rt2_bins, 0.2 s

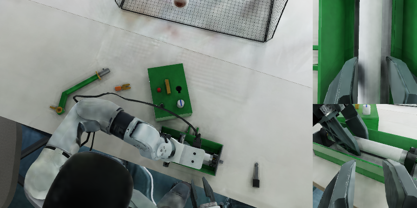R 134 -178 69, 86 50 -15, 50 -86 0, 27. L 205 -123 37, 21 -49 -85, -98 -5 -21, 26. Camera 83 -81 889, 26 10 -96, 33 -95 -1

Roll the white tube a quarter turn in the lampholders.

0 128 128 128 128 128 128 173 128 128 128 128 128 128 173
